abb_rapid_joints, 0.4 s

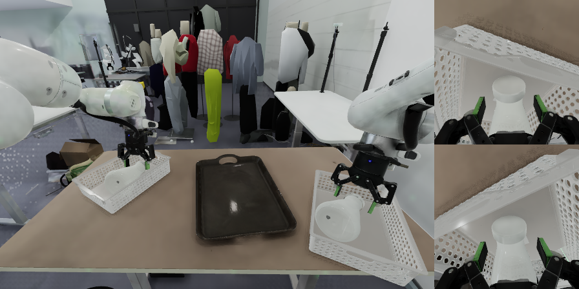R joints -12 -4 6 -138 14 120 35, 423 -418 43, -19 22 -96, -75 -66 0, 82. L joints -12 35 6 -81 -2 99 3, 630 325 38, -29 4 -96, -14 -99 0, 81. Camera -7 -37 487, 88 4 -47, 2 -100 -4
T_ROB_R: MoveAbsJ [-12.0,-3.8,5.7,-137.6,13.9,119.9,35.1], vmax, fine, tool0;
T_ROB_R: g_MoveTo 82.0;
T_ROB_L: MoveAbsJ [-12.3,35.0,5.9,-80.5,-2.4,99.1,3.1], vmax, fine, tool0;
T_ROB_L: g_MoveTo 81.5;

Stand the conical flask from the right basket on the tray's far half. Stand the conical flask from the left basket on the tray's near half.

T_ROB_R: MoveAbsJ [-11.7,-2.6,5.8,-138.6,14.6,122.3,34.5], vmax, fine, tool0;
T_ROB_L: MoveAbsJ [-12.3,35.1,5.8,-82.3,-2.4,101.2,3.1], vmax, fine, tool0;
